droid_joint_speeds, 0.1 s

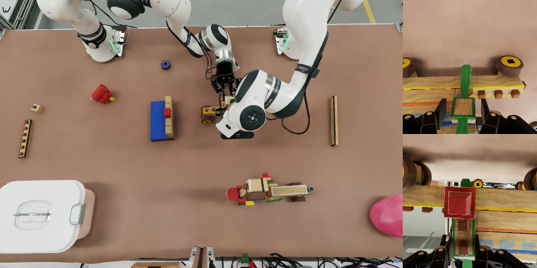R joints 64 58 22 -90 -114 84 -40, 355 128 121, 100 5 -1, -5 100 -6, 31. L joints -39 34 4 -95 -22 103 -27, 420 132 124, -50 -6 -86, 5 -100 5, 52. Camera 830 28 933, -35 -2 -94, 0 100 -2

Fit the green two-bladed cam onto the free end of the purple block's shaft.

[0.00, 0.00, 0.00, 0.00, 0.00, 0.00, 0.00, 1.00, 0.00, 0.02, 0.00, 0.03, 0.01, -0.03, 0.00, 0.30]
